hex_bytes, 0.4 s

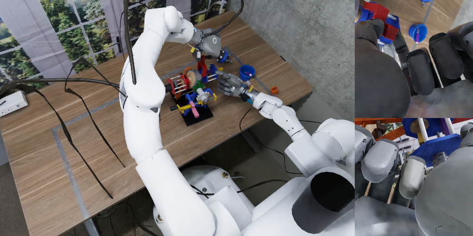R 164 898 734, -94 -34 0, 26 -74 -62, 67, tips -67 -117 238, -68 -200 238, -24 -130 145, -1 -129 144, 15 -131 138. L 105 787 724, -21 88 42, 91 2 41, 12, tips -51 158 218, -52 178 219, -26 152 124, -7 162 127, 13 158 114. Camera 1093, 0 87 50, 100 0 0

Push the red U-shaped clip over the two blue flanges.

8057F47F78087FE806BCE8008008008008008008008008008008008008008008007A4805888800800800FFF800800800800800800800800800800800800800800800
